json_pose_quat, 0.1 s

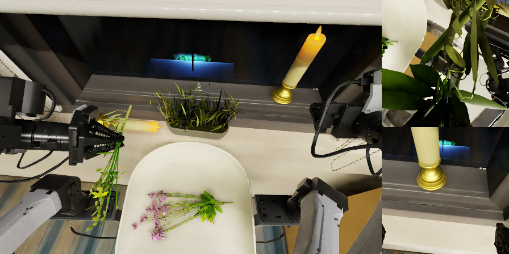R 190 -349 240, 84 1 -54, 1 -100 -1, 94. L 106 152 217, 15 -89 -43, 43 -33 84, 16. Camera -79 -23 573, 54 2 -84, 2 -100 -1
{"right": {"position": [0.190, -0.349, 0.240], "rotation": [0.006, -0.877, -0.004, -0.481], "gripper": 0.094}, "left": {"position": [0.106, 0.152, 0.217], "rotation": [0.532, 0.814, 0.226, -0.054], "gripper": 0.016}}

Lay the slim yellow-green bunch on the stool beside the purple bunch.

{"left": {"position": [0.071, 0.136, 0.205], "rotation": [0.501, 0.853, 0.091, -0.115], "gripper": 0.012}}
